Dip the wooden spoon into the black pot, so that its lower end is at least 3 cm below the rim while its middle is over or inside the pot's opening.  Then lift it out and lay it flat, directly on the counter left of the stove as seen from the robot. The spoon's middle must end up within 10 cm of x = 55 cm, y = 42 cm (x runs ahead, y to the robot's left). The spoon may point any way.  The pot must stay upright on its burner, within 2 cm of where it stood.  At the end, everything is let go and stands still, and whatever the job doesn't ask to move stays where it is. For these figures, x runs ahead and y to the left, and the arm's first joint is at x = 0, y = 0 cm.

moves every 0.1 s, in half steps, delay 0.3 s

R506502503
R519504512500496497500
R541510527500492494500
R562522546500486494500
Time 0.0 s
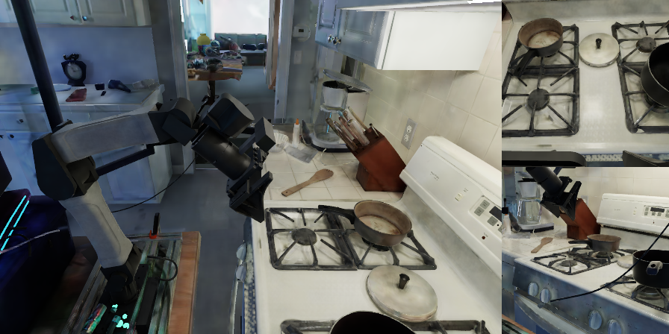C529 R508594370574567506504504400074

R579542568500482497500
R591560587500478497500
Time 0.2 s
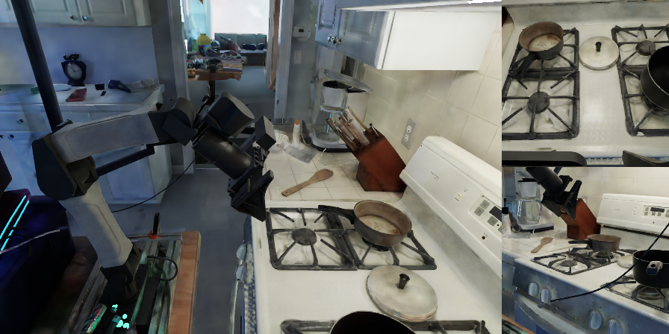C529 R509593370576564506505504400074

R595568606500476494500
R588582623500474494500
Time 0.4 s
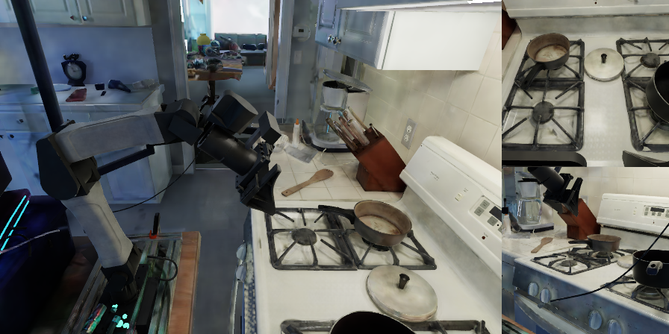C529 R515592374579560509509504400074

R581602638499472499500
R569620649499470501500
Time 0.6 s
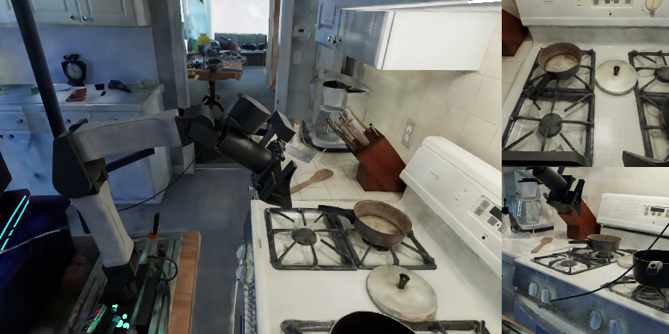C529 R525594382582555515515504401074

R559630658499470501500
R541636663499470499500
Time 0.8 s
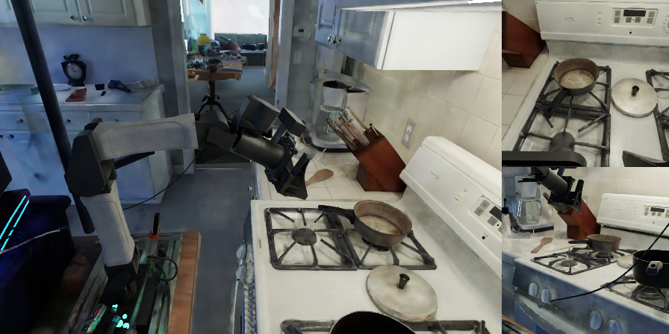C529 R534595393585548523524504403074

R523638667499470499500
R505642662497470500500
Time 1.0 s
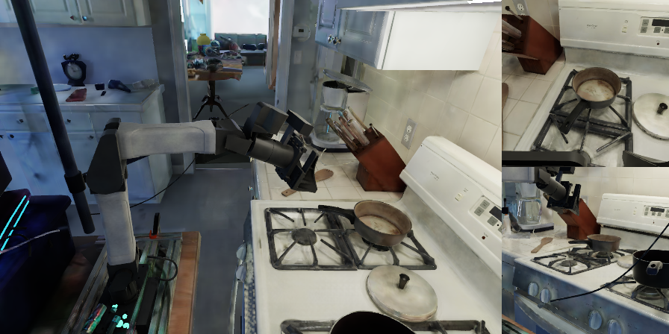C529 R541600406585542531533504406074

R491642652497472500500
R479640639496476501500
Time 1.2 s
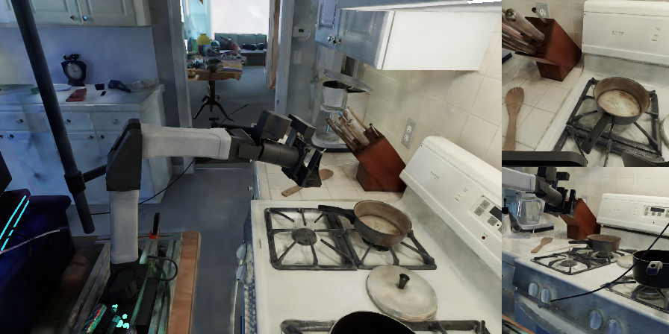C529 R546605421584536540542504409074

R468636625496478504500
R463630605496480504500
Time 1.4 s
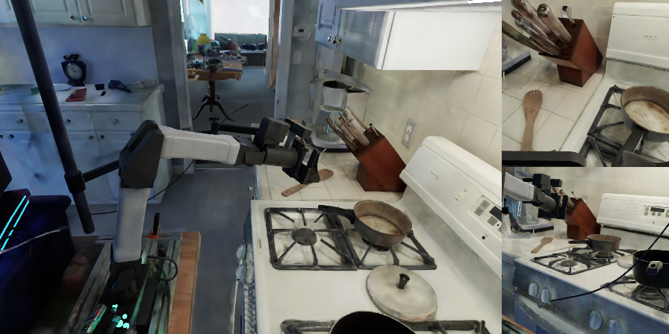C529 R548611436582530548550504413074

R464620582494484505500
R466610558493488507500
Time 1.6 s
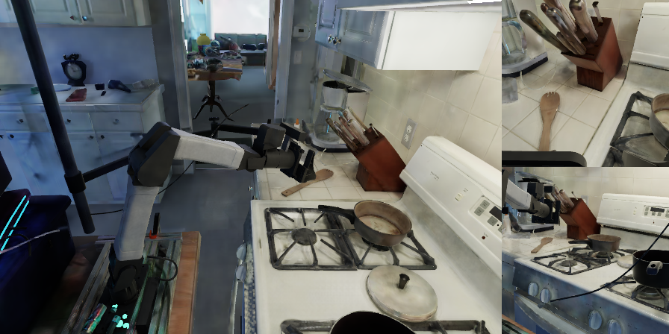C529 R547617449579526555557503418074

R473596533491494508500
R481584512490496509500
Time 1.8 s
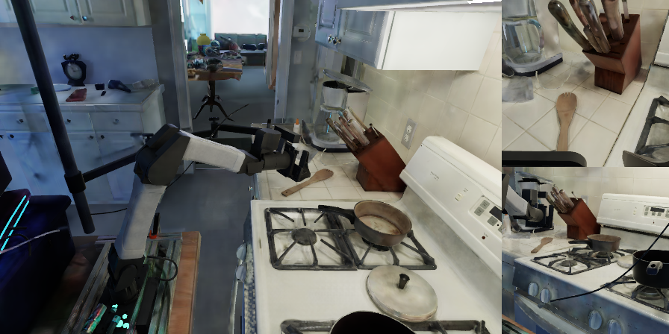C529 R545621459576522561562503421074

R486576499488500511500
R490572495488500511500
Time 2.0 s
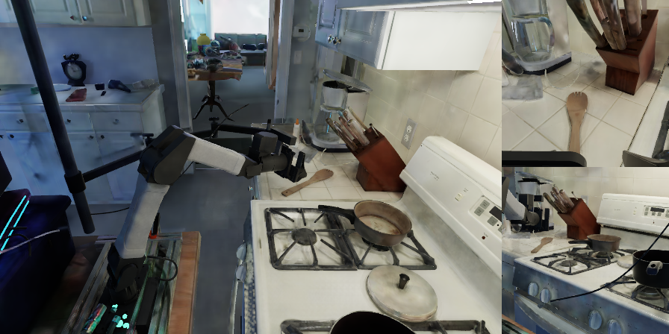C529 R543624464575520563564503423074

R490572495488500511500
R490572495488500511500
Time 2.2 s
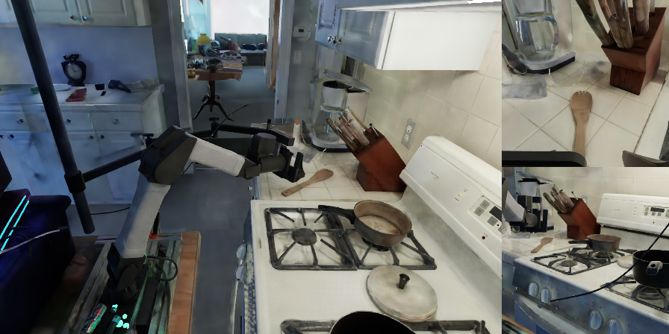C529 R542625465574520564565503424074

R490572495488500511500
R490566495490500509500
R492542497493500507500
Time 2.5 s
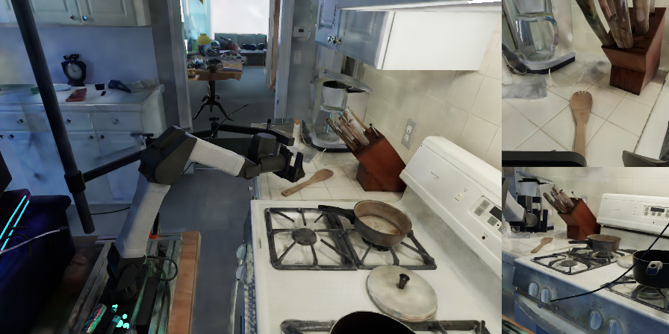C529 R542626465574520564565503424074

R496516498
R499496501
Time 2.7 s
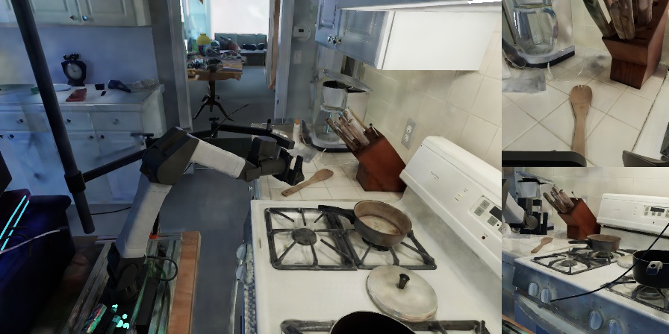C529 R542631465573524564565503424074

R500494500
R500492500
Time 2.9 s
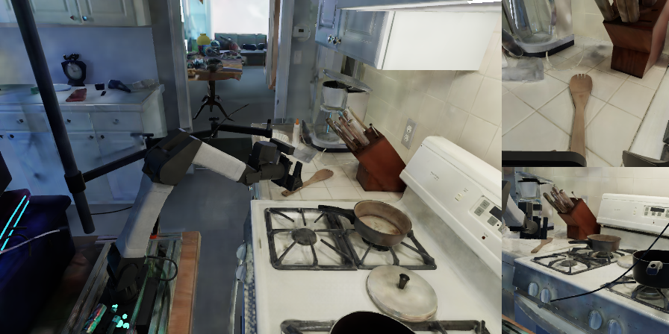C529 R541635465573527563565502424074

R500494500
R500494500
R500494500
R500494500
R500494500
R500492500
R500492500
R500492500
R500492500
R500492500
R501492501
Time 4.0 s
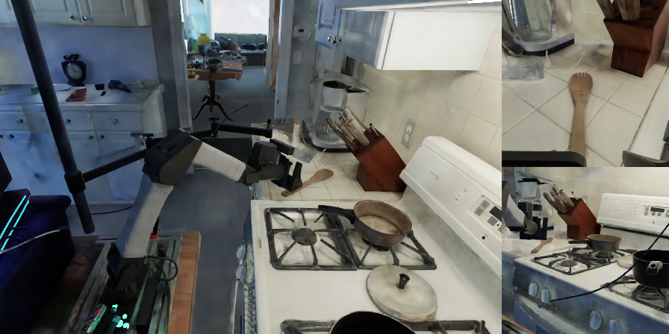C529 R541635465573528563565502424074

R500494500
R500492500
R500492500
R509504513501500499480
R519516526501500499480
R527528538501502499493
R532544544501502499508
R524548529
